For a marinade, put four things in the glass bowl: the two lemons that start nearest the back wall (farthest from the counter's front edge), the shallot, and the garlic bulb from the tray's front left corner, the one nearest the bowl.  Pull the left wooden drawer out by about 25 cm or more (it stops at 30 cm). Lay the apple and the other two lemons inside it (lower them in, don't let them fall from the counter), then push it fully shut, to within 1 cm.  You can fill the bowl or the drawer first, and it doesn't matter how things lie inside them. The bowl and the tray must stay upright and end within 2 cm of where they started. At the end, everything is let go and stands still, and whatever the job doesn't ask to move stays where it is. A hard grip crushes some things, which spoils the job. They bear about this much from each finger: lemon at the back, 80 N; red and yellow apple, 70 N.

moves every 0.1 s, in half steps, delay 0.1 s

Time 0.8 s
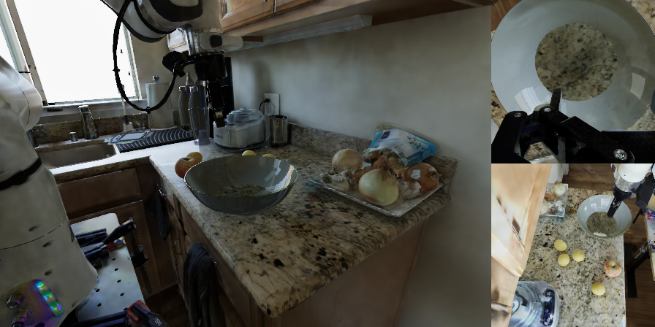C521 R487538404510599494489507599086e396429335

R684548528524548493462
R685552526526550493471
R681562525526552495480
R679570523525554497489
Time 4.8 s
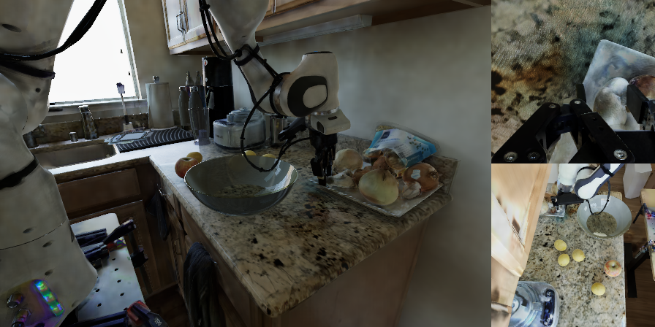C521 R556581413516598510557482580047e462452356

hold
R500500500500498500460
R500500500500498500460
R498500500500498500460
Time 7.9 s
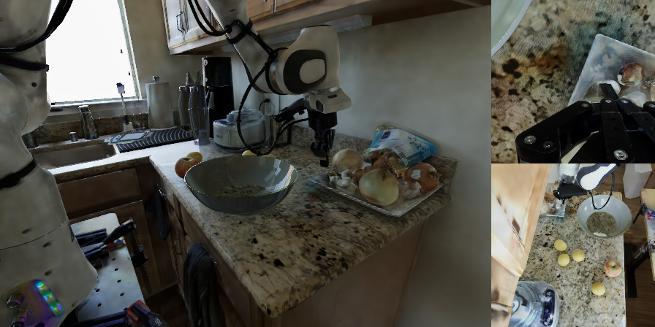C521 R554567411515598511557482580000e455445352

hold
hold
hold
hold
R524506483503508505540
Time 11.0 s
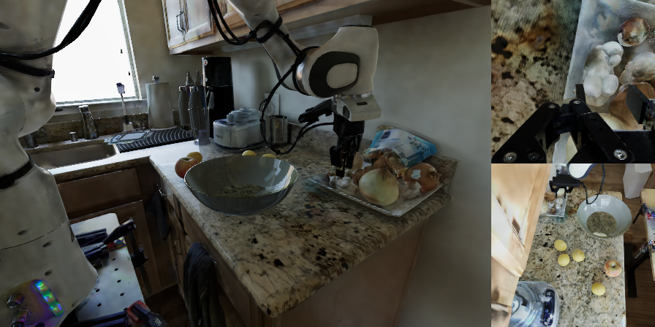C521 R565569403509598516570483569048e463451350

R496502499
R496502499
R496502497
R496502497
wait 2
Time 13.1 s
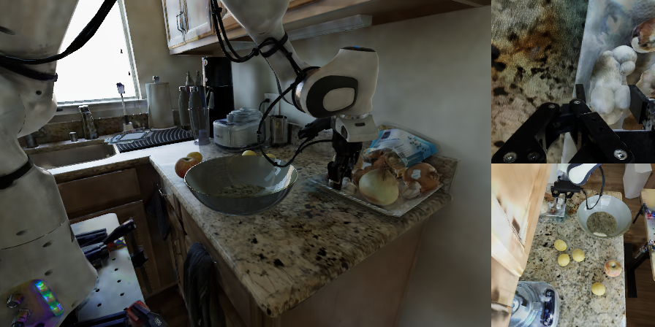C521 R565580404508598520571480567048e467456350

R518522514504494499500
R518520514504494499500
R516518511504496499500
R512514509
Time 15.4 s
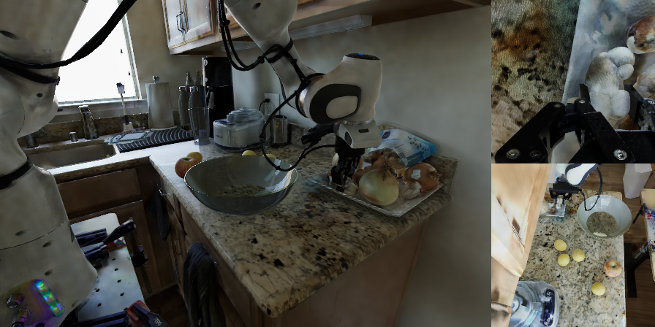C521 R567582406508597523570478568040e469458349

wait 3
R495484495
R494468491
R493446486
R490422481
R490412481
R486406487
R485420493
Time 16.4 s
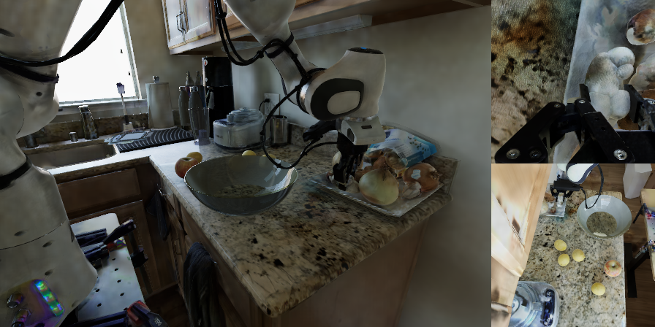C521 R568578403509597523570478568040e468456348

R484438499
R488452500
R492458498
R494460499
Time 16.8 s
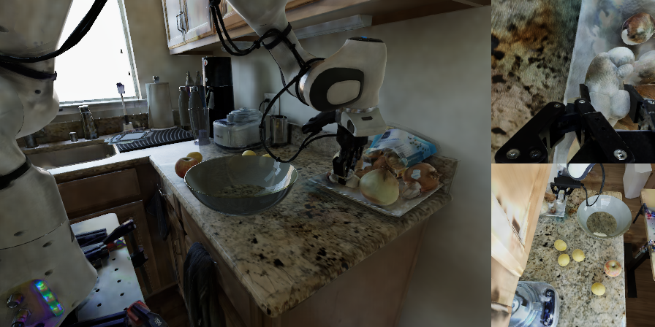C521 R567575403508597523570478568040e466453348

R494458501
R494462501
R494470501
R496486501
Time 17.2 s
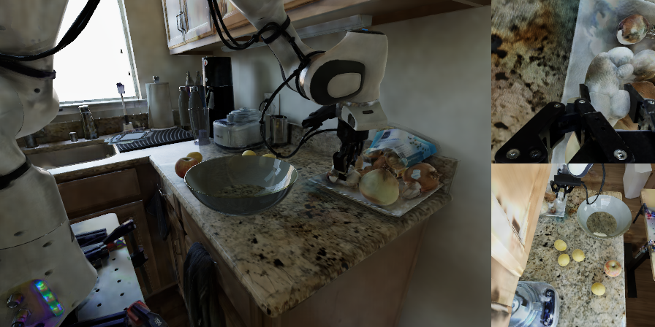C521 R566570403508597523569478569040e464452347

hold
R500508500
R502510500
R504506503
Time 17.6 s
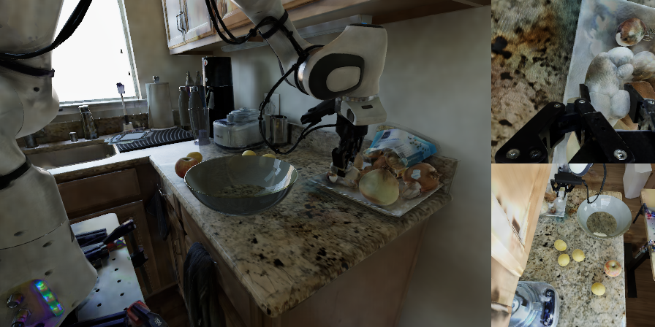C521 R565569402508597523569479569040e463451347

R507504504
R507502504
R507502504
R507502504
R507502504
R507502504
R482488496
R457474491503500495490
R412442480500496492490
R370414467498490491490
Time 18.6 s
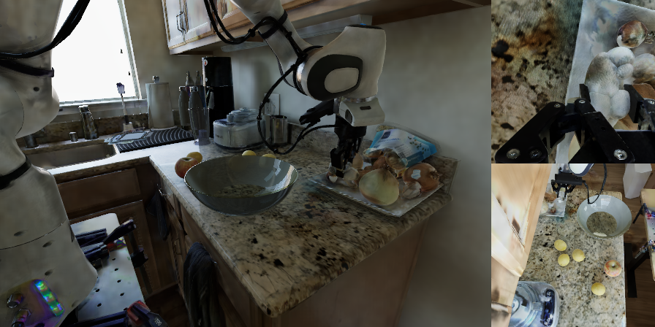C521 R563568403508597524570477568040e459448347

R334392455490482490490
R315382445484474489490
R298406440473464490490
R284434437467454493490
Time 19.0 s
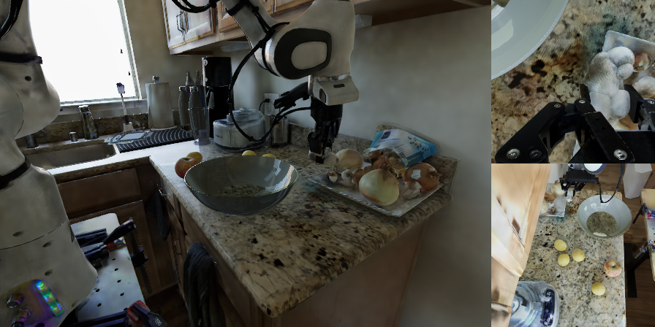C521 R543554400510597521561478576040e442437344

R285490433462446496490
R293532433462442498490
R312574430467446501490
R330600432473450505490
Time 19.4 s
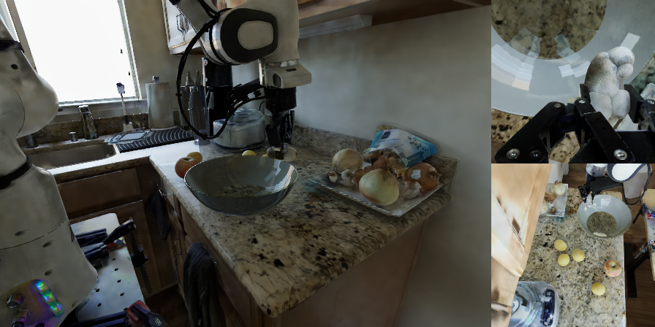C521 R513556395505600506540492591040e423430343

R371608441479460502490
R406608452486468499490
R441590467490476498490
R465578481495482497490
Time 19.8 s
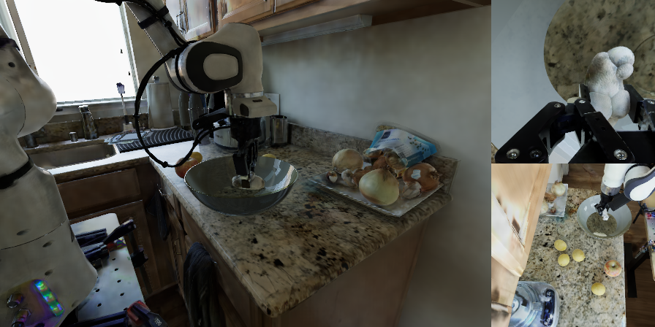C521 R497571388501600498526501596040e420429343

R486560491496486497490
R495550497498492498490
R500532498
R504518499
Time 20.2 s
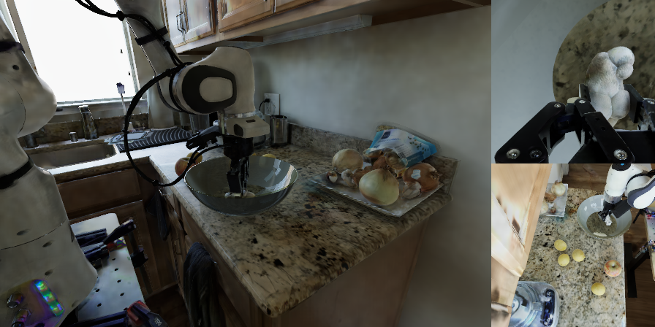C521 R493581386500600497520503598040e426430345

R507506497
R505504497
R505504497
R505504497
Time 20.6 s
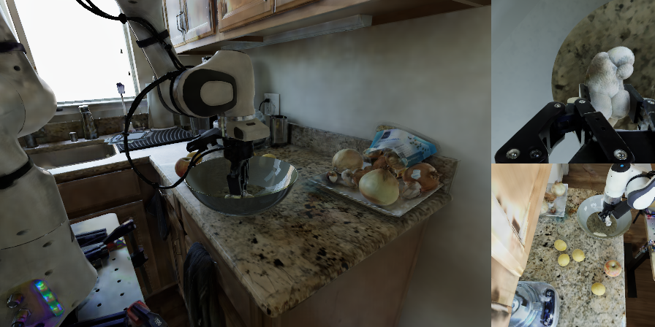C521 R493581386501600497520503598040e427431345

R505504497499498496519
R503504496500500498519
R499504496500500498519
R499502496500500500512
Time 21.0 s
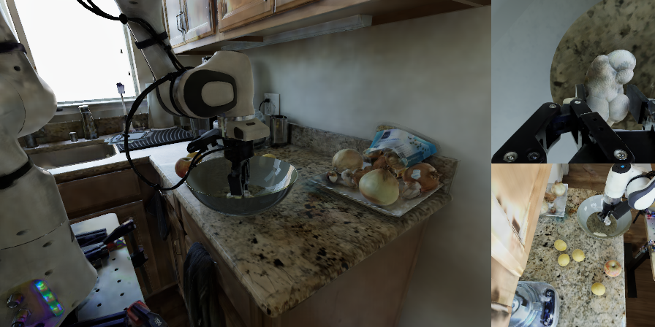C521 R494582386502600497520503598055e427431345

hold
R500496500
R500496500
R500496500
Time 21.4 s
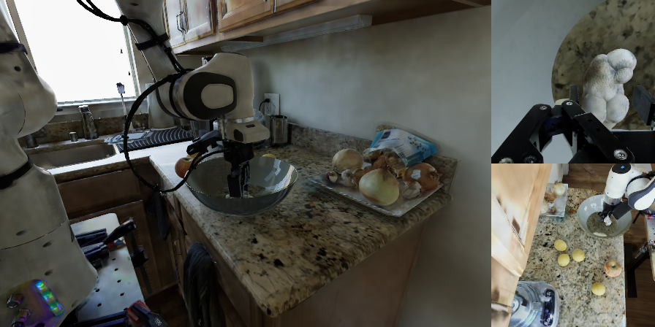C521 R494582386502600497519503598059e428431345

R500496500
R500496500
R500496500
R500496500
R500496500
R500496500
R500496500
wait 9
R506470501
R513438505502498500500
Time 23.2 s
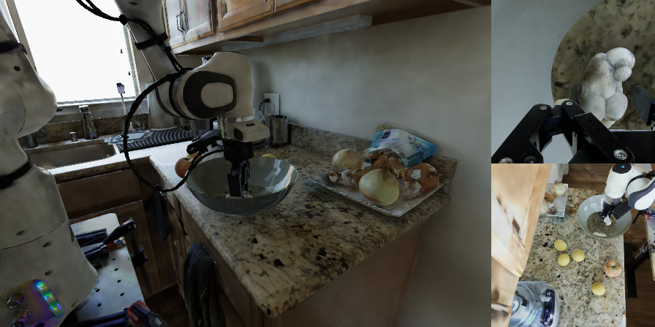C521 R494582386503600497519503598059e427431345

R549398518505494497500
R583366532507488495500
R620362543512484492500
R641372550514482493500
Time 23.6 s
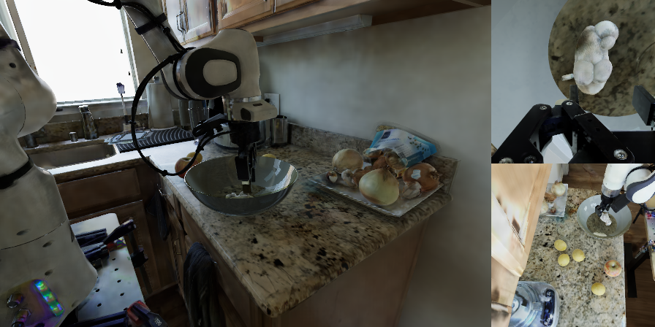C521 R504565389507600498517500599059e420429343

R660408558518480493500
R671440562522478494500
R677498573525478497500
R681548581528478502500
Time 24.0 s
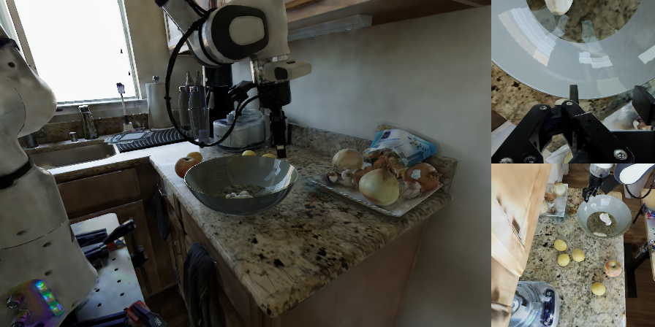C521 R525549396515599508508491599059e425431343

R675598592529482508500
R671632603530484514500
R663632609521488519500
R658620613512490519500
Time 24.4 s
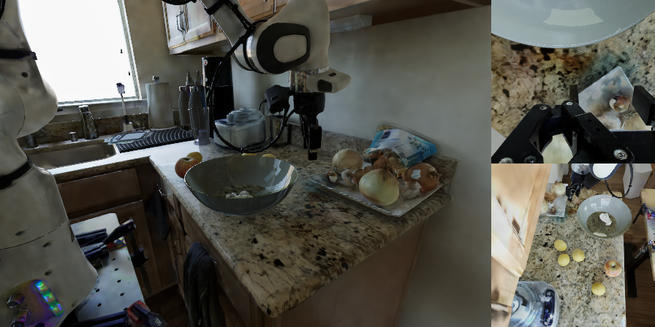C521 R545560407510598519501481598059e446439347

R635588599507492518500
R612560582501492515500
R577538553500496510500
R551526529499498506500
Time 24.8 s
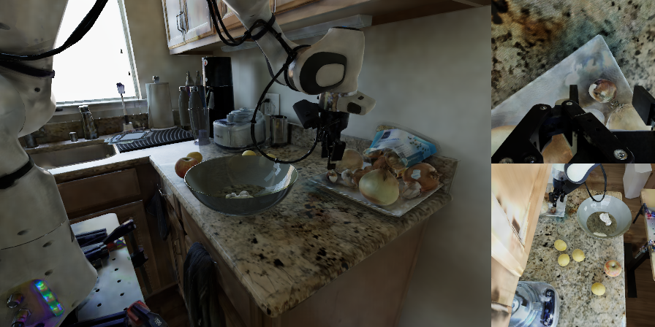C521 R560569419502598521498479598059e463453352

R532522513
R520522504
R514522501
R513522499
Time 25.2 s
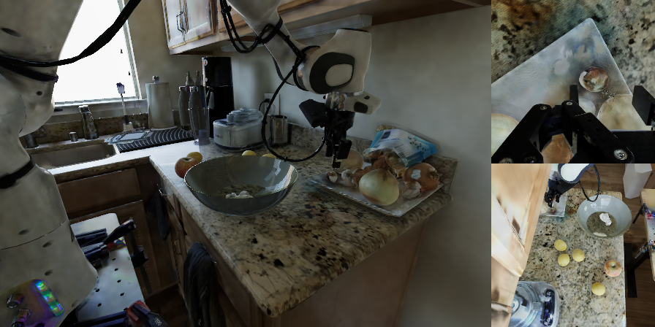C521 R563569421502598520497480598059e467457354

R513522499
R508516500
R506510501
hold
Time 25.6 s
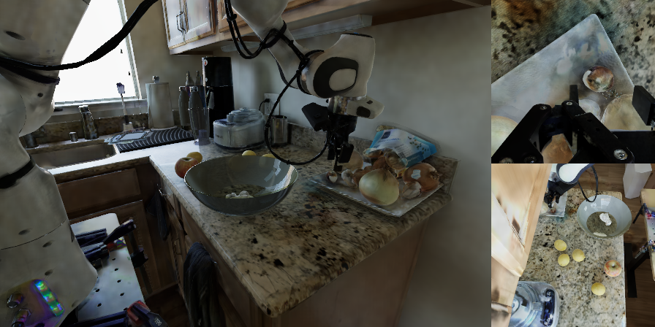C521 R564572420501598520498480598059e468459354

R500496502
R498494502
R496494501
R494496499
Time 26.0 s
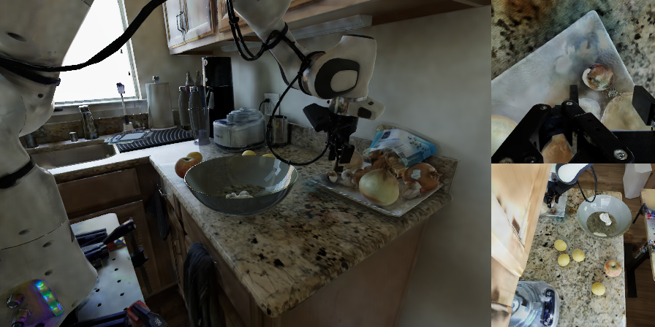C521 R565572421501598520498480598059e469460354

R494498499
R495498497
R495498497
R495498497
R495498497
R494512499
R495528503
R495542505
R500552510
R505558513
